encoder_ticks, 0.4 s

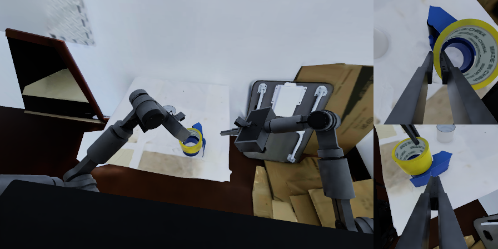R joints 133 -84 -104 -79 51 88 -44, 553 -75 133, 28 66 -70, 92 -38 0, 0. L joints -113 -101 135 -99 -6 96 -9, 565 86 95, 34 -31 -89, -66 -75 1, 9. Torso joints 348. Base. Head 8 52. Camera 141 10 693, 61 9 -79, 14 -99 0
3564,1096,862,1154,2632,3048,1546,0,765,893,3586,923,1982,3135,1951,9,348,0,0,2048,2140,2639

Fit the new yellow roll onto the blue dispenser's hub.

3564,1096,862,1154,2632,3048,1546,0,739,879,3581,976,1969,3143,1956,0,348,0,0,2048,2140,2638
